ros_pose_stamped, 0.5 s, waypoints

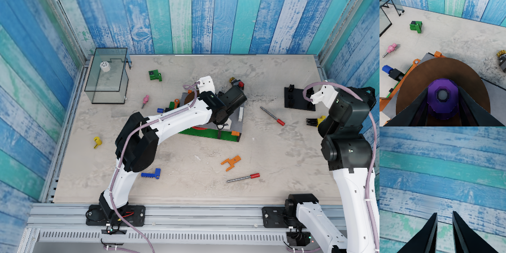R 242 -421 391, 67 -73 -13, 20 1 98, 18. L 386 7 159, 75 27 -60, 34 -94 1, 32. Camera -177 29 949, 49 2 -87, 2 -100 -2
right_pose: {position: {x: 0.2422, y: -0.4214, z: 0.3905}, orientation: {x: 0.678, y: 0.323, z: 0.191, w: 0.633}}
right_gripper: {position: 0.0183}
left_pose: {position: {x: 0.3859, y: 0.0067, z: 0.1589}, orientation: {x: -0.882, y: -0.159, z: -0.438, w: 0.073}}
left_gripper: {position: 0.0322}

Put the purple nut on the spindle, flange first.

right_pose: {position: {x: 0.2421, y: -0.4214, z: 0.3904}, orientation: {x: 0.678, y: 0.323, z: 0.190, w: 0.632}}
right_gripper: {position: 0.0184}
left_pose: {position: {x: 0.3864, y: 0.0060, z: 0.1590}, orientation: {x: -0.896, y: -0.026, z: -0.444, w: 0.007}}
left_gripper: {position: 0.0000}
